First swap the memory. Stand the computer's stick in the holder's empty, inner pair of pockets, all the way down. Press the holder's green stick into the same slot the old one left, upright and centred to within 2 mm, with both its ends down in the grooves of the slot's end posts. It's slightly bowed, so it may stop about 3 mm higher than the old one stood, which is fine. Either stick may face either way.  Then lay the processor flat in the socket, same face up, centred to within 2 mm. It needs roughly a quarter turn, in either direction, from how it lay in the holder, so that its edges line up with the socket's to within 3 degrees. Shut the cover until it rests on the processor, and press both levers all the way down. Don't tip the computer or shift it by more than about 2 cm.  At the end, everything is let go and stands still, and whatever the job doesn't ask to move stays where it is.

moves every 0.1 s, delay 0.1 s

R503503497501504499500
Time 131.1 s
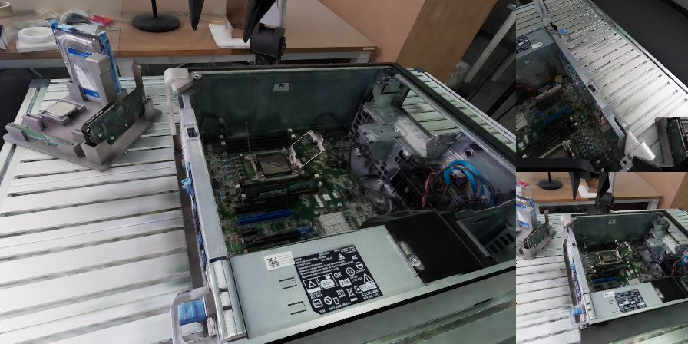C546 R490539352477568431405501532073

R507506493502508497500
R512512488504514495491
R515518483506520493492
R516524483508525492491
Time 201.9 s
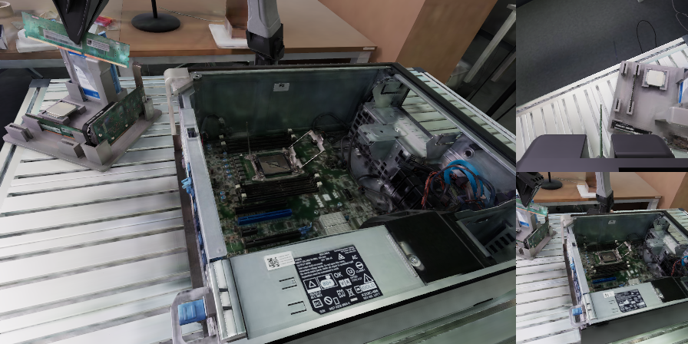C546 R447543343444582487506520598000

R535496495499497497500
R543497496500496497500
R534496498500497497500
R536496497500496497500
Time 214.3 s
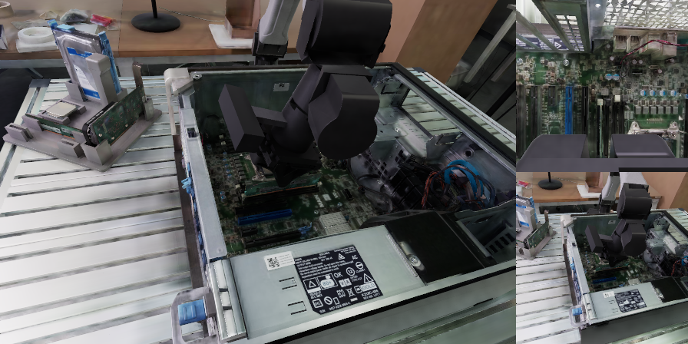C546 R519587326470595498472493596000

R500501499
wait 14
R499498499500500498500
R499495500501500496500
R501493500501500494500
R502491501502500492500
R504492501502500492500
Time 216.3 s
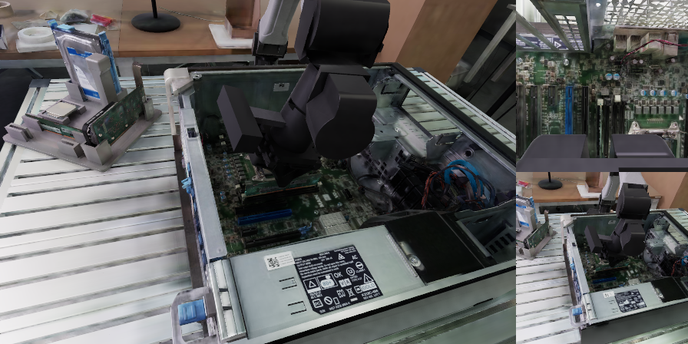C546 R519586326473596499473494596000

R505493501502499493500
R505497501502499495500
R505499501502499496500
R505499501502499496500
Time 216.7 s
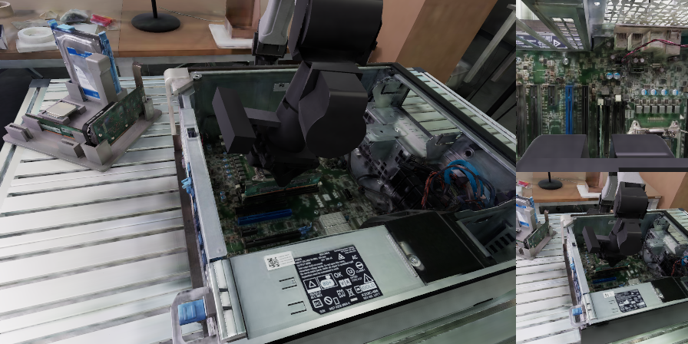C546 R519586326476597499473494596000

R504498501501499497500
R503496501501499497500
R503495501
R503495501
R503495501
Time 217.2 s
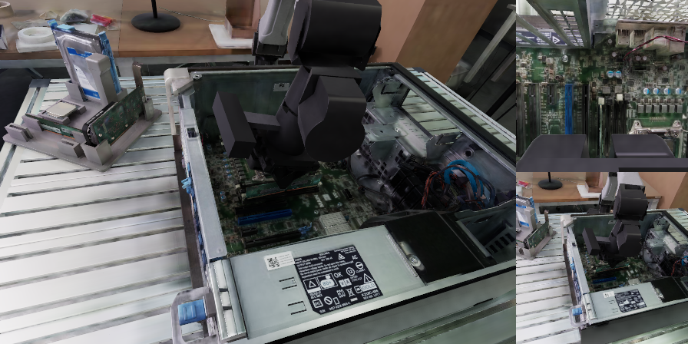C546 R520587326477597500472494596000

R502495501
R501496501
R500497501
R500498501
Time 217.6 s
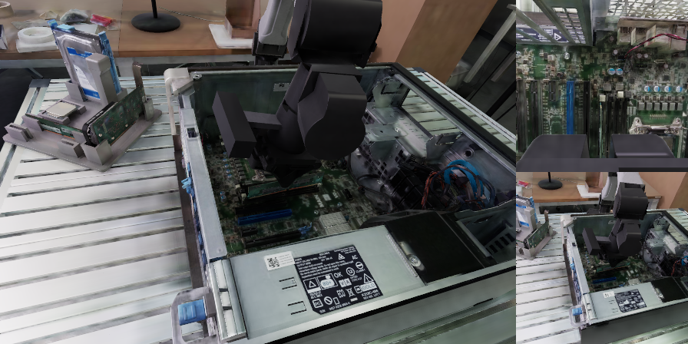C546 R520586326478598500472494596000

hold
hold
hold
hold
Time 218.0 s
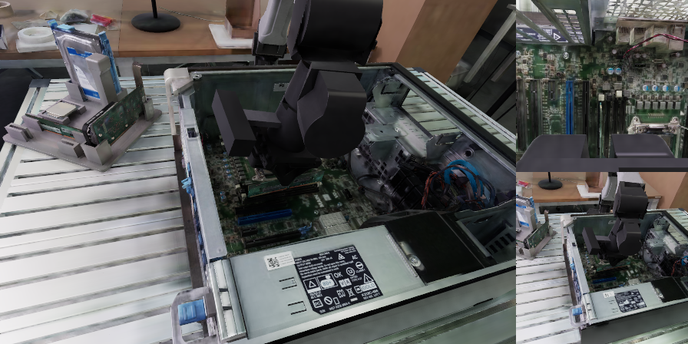C546 R520586327479598501471493596000

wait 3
R500502500
R500503500
R499503500
R498503499
R496503499
R495503498
R494503498
R494503497
R495502497
R495502497
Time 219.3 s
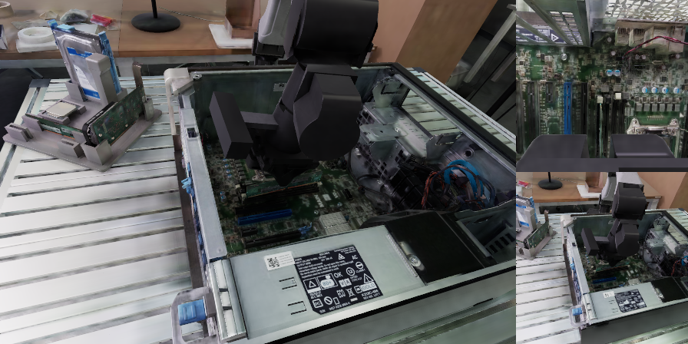C546 R520586327479598501471493595000

R495501497
R495501497
R495501497
R495501497
R495501497
R495501497
R496501497
R496501497
R496501497
R496501497
R496501497
R496501497
R496501498
R496501498
R499500499
R502500499
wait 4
R502500500
R503500500
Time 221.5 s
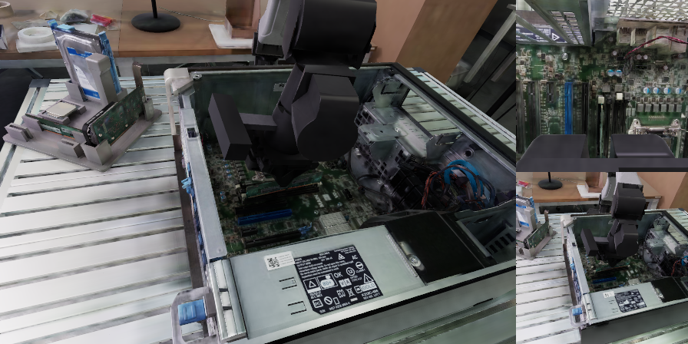C546 R520586327480598501471493595000

R503499500
R505499502
R506498503
R506498503
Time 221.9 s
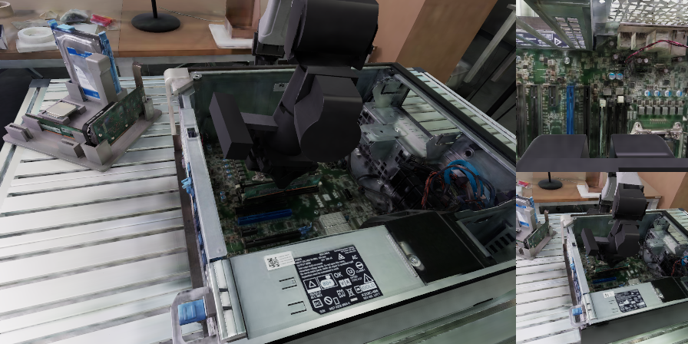C546 R519587326477597500472494596000

R506498503
R505499503
R505498503
R504498503
R504499503
R503499503
R503498503
R503499503
R503499503
R503499503
R502499503
R503499502
R502499502
R502499501
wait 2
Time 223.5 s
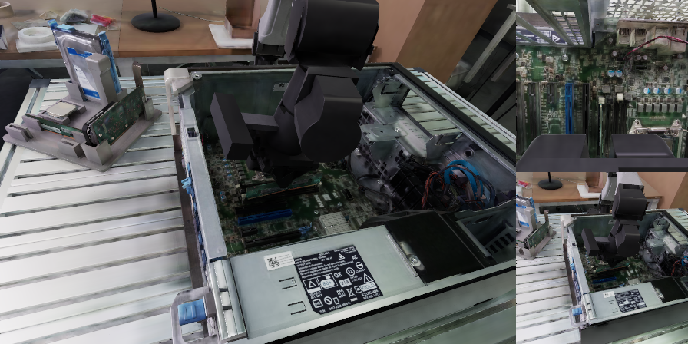C546 R520587326479598501472493596000

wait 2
R498499500
R496499500
R496499500
R497499501
R498499501
R497499501
R497499500
R497499499
R497499498
R498499498
R498499498
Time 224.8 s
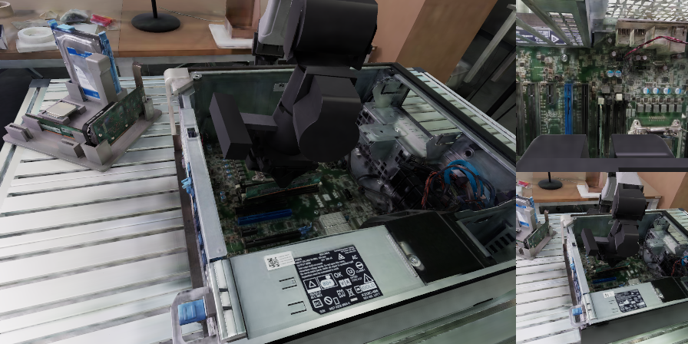C546 R520587326479598501472493596000

R498499498
R497499499
R497499500
R497499499
R497499498
R497499498
R497499498
R498499498
R498499498
R498499498
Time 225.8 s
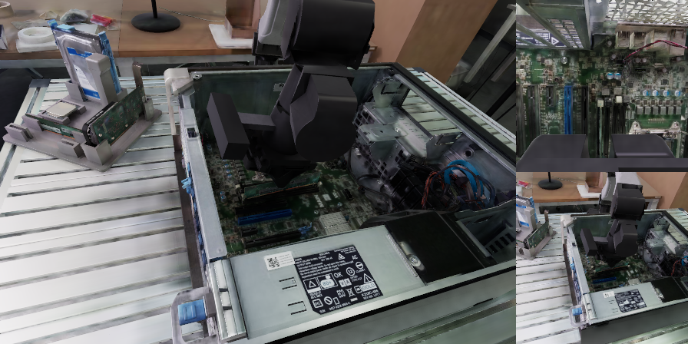C546 R519586326479598501472493596000

R498500498
R498501499
R499502499
R499502499
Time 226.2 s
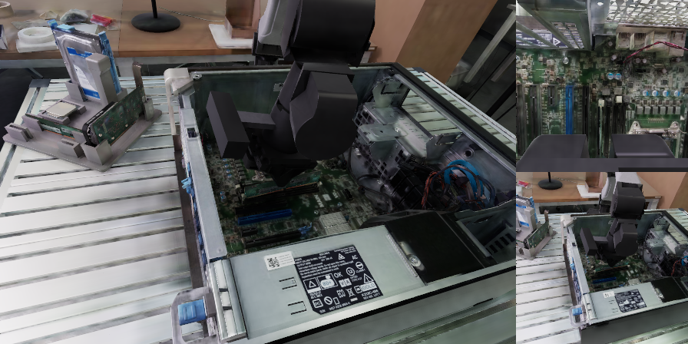C546 R519586326479598501471493596000

R499502499
R499502499
R499502499
R499502499
R499502499
R499502499
R499502499
R499501499
R499502499
R499502499
R499502499
R499501499
R499501499
R499501499
R499501499
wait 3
R499501499
R499501499499501502500
R499502499
R499503499499500503500
R499503499499500503500
R499503498499501504500
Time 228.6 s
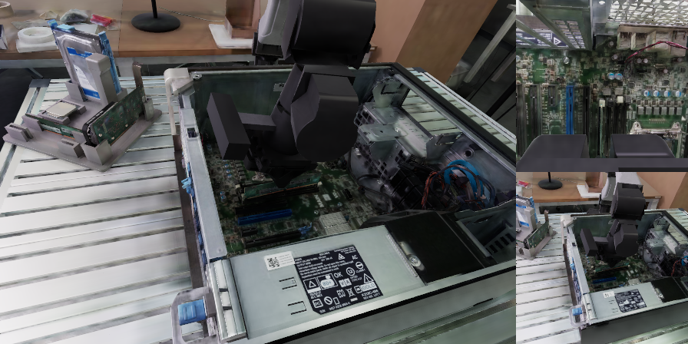C546 R519586326478598500471493595000

R499503499499501503500
R499503500499501504500
R499503501499501503500
R498503502498501504500
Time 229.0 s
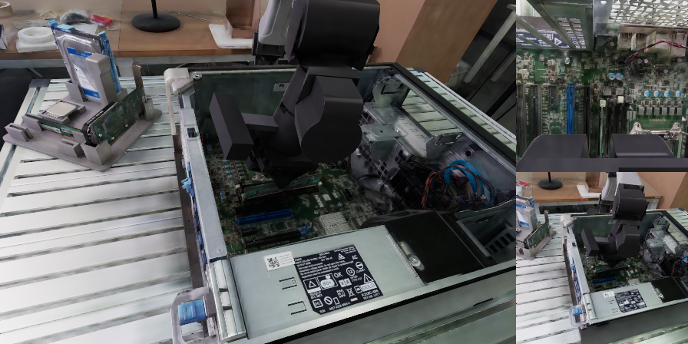C546 R519587326476597500471493595000

R498503502498501503500
R499501501498501503500
R500498501499500503500
R500499500499500503500
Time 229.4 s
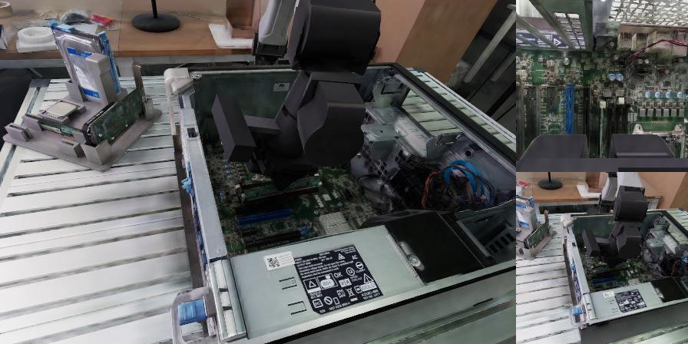C546 R519588326475597500471493596000

R500499500499501503500
R500500501
R499500501
R499501502499501500500
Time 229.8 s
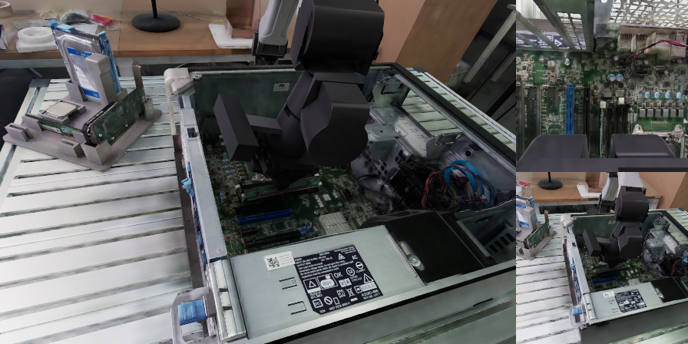C546 R519588326473596499471492595000

R500502502
R500503501
R500500500500500500500
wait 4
R500500501
R500501501
R500501502
R500501502
R500502502
R500502502
R500502503
R500503503
R500503503
R500504502
R500504502
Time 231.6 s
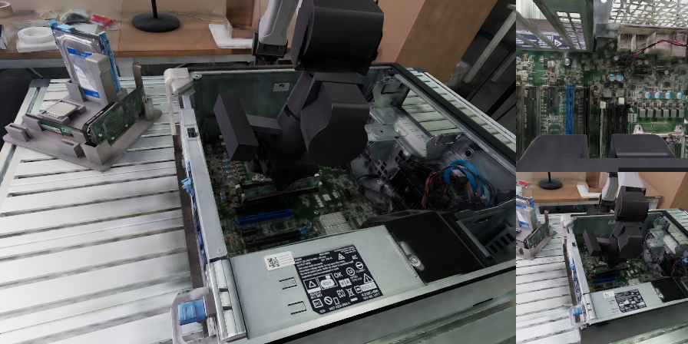C546 R519588326473596499471493596000

R500504502
R500504502
R500504502
R501504502
R501504502
R500504502
R500504502
R500504502
R500500502
R500496502
R500495502
R500495502
R500495502
R500495502
R500495502
R500495502
R500495502
R500495502
R500495502
R500495501
R500496501
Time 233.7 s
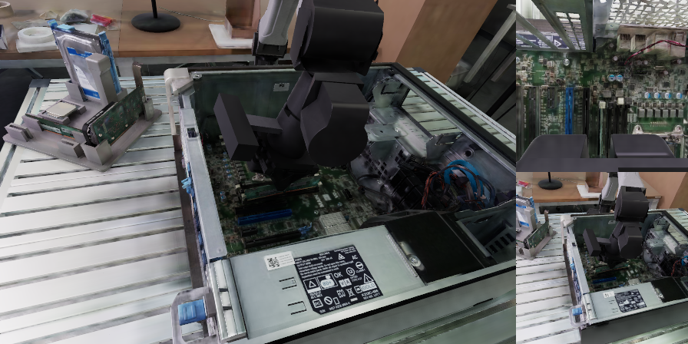C546 R519588326473596499471492596000

R500496501
R501498501
R501498500
hold
R501498500
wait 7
R501499499500502499500
R502499498500503499500
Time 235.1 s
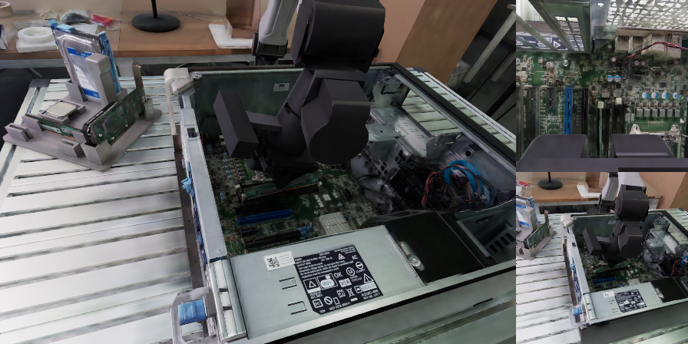C546 R519587326472596500471492596000

R502500498500503499500
R502503499
R502505500
R502506500
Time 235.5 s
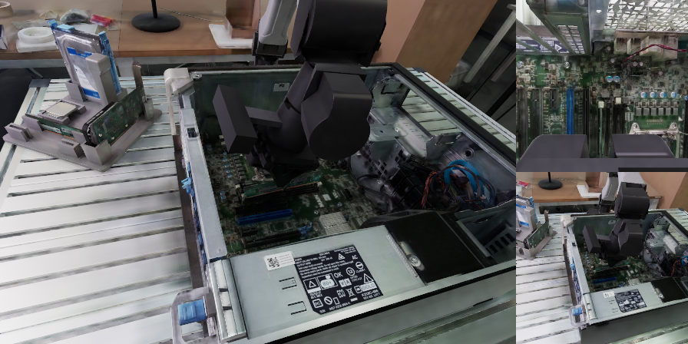C546 R519586326473596500473493596000

R502505500
R502505500
R502505501
R502505501
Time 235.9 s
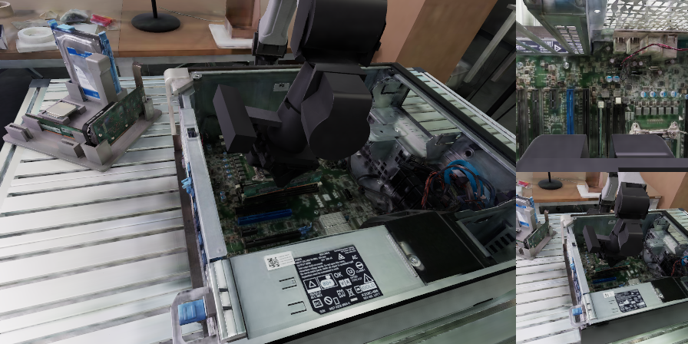C546 R519586326473596500474493596000

R501505501
R502505501
R501505501
R501505501
R501505501
R501504501
R501503501
R501502501
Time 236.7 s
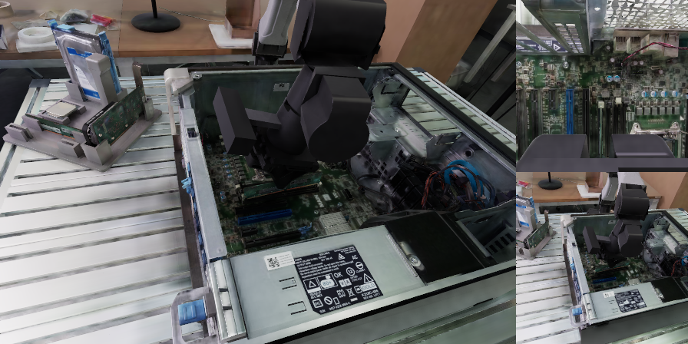C546 R519587326473596500474493596000

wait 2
R501501501500500501500
R501501501
R501502501499500503500
R500501501499500504500
R499500500499500505500
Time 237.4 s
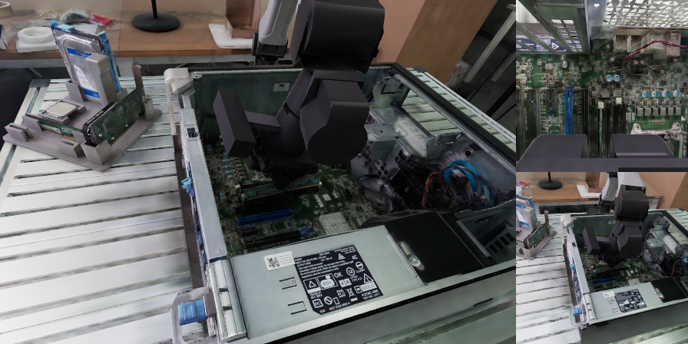C546 R519588326473596500475493596000

R499498500498500506500
R499498501498500506500
R499498501498501506500
R500500500500500500500
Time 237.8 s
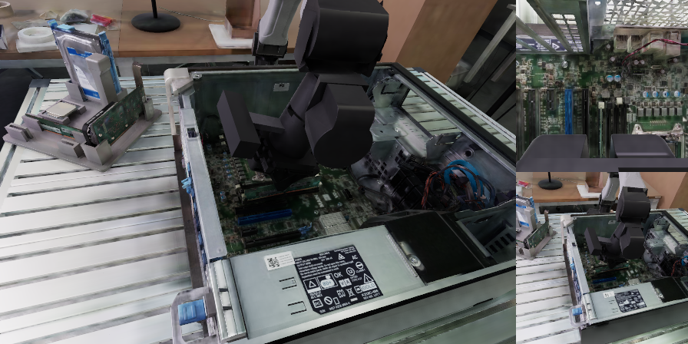C546 R519588326469595499475492596000

R500500500500500500500
hold
R502500500
R502500500500500501500
R502501501
R501501501499500503500
R500501502499500504500
R500502502499500504500
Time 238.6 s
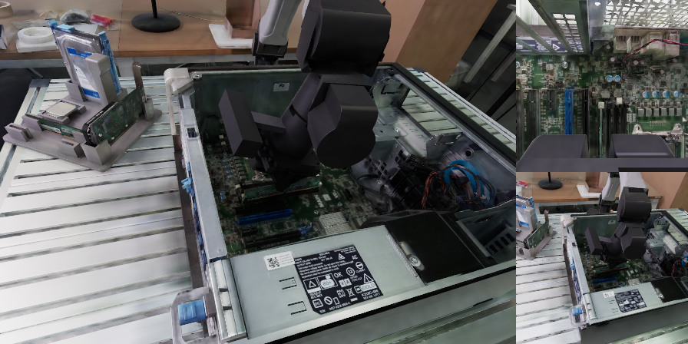C546 R519588326468595499474492596000

R500502502499500505500
R501502501499500504500
R501502501499500505500
R501503501499500504500
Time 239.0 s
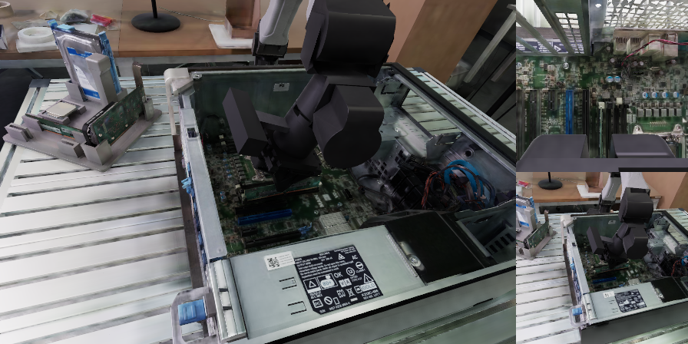C546 R519589326465594498475492596000

R501503502
R501503502
R501503502
R501502502
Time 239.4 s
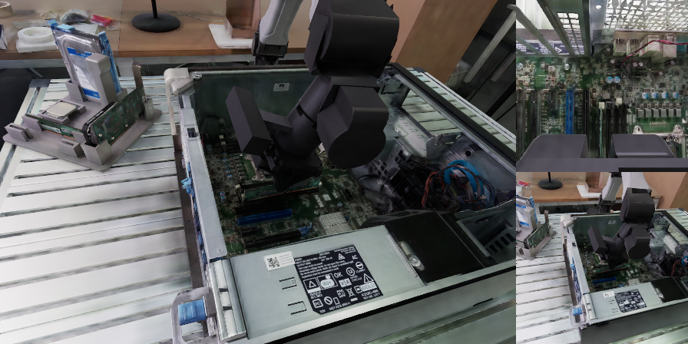C546 R519589326463593498475492596000

R501502502
R501502501
R501502502
R501502501
R501502502
R501501502
R501499502
R500499502
R500499502499501502500
R500499502
R500499502499501503500
R499499503499500504500
R499499503499500504500
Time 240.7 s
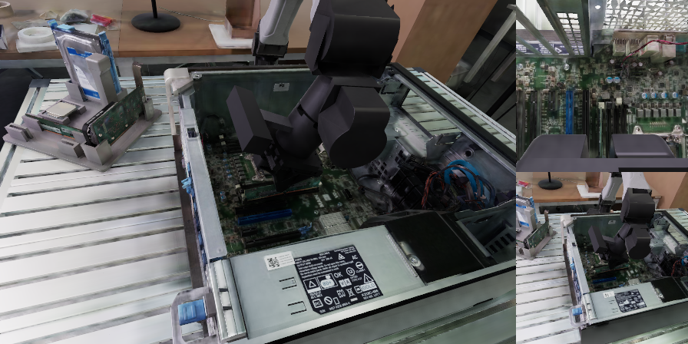C546 R519589326462592497475493596000

R499500503499500504500
R499500503499501504500
R499500503499501504500
R499500504499501504500
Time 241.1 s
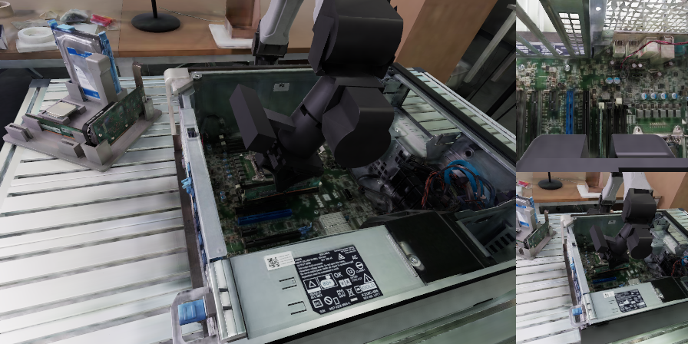C546 R519589326460591496475493596000

R499500504
R499500503
R499500503
R499500503
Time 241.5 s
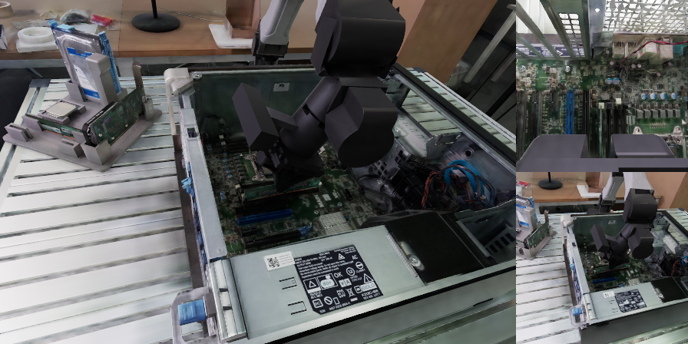C546 R519589326458591495475493597000

R499499503
R499500503
R499499503
R499499503
R499499503
R499498503
R499497503
R499497503
R499496502
R499496502
R499496502
R499496502
R499496503
R499496502
R499496501
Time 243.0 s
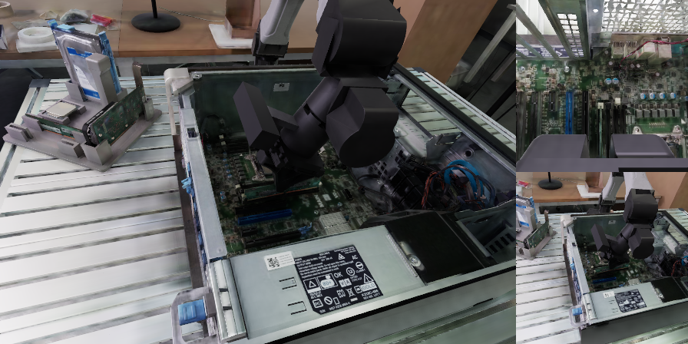C546 R519589326458590496476493597000

R499496501
R499496501
R499496501
R499496501
R499496501
R499496501
R499496501
R499496501
R500496500
R499497501
R499497501
R499498501
R499498500
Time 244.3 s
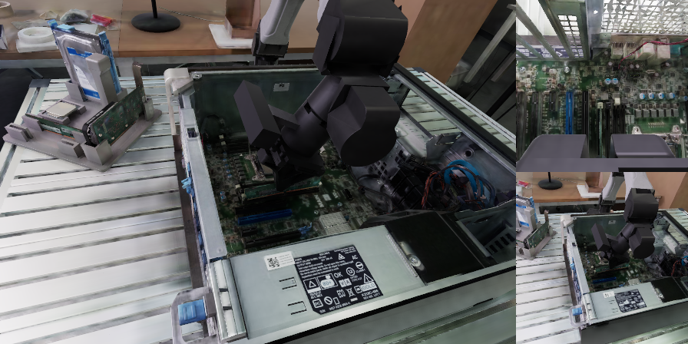C546 R519588326457590495476493597000

hold
hold
hold
hold
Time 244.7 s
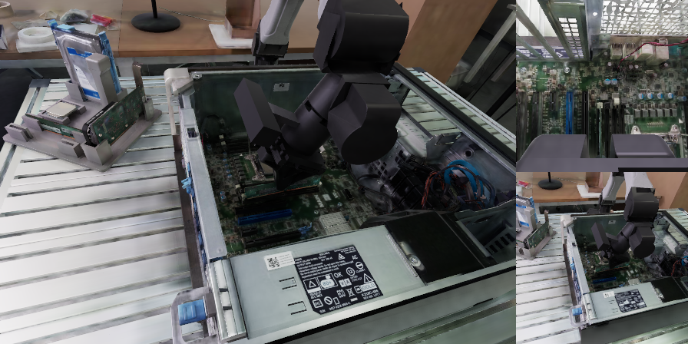C546 R519588326457590495476493597000

R500501500500500502500
R500502499
R500502499499500503500
R500503499
R500503499
R500504498499501502500
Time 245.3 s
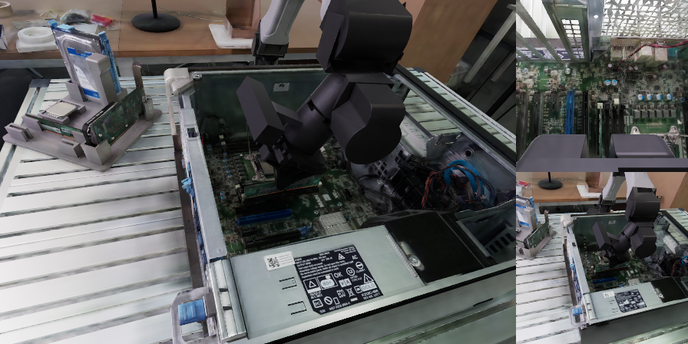C546 R518588326455589495475493597000

R500504499
R500504499
R500505500
R500505500499500501500
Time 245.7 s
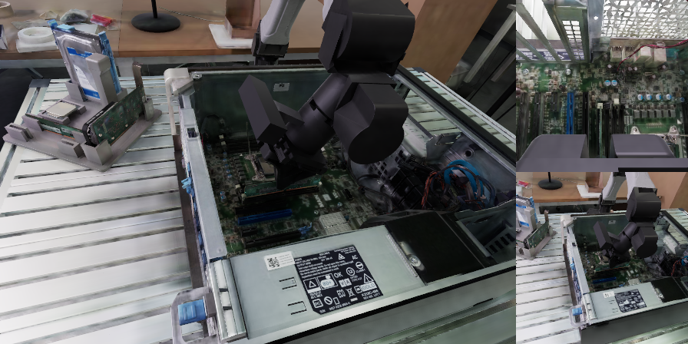C546 R519587326454589495476493597000

R499505500
R499505501499500501500
R500504500
R501503499500500501500
